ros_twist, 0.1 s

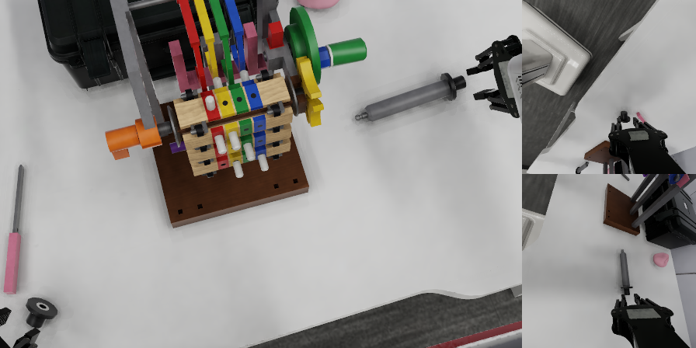R 413 -294 62, 42 24 -88, 89 8 45, 26. L 275 299 58, 33 -38 -87, 75 66 0, 36. Camera 110 69 822, 32 -9 -94, -27 -96 0

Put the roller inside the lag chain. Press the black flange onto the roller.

right_twist: {linear: {x: 0.023, y: 0.003, z: -0.033}, angular: {x: 0.00, y: 0.00, z: 0.00}}
right_gripper: {position: 0.027}
left_twist: {linear: {x: 0.007, y: -0.009, z: -0.035}, angular: {x: 0.00, y: 0.00, z: 0.00}}
left_gripper: {position: 0.036}
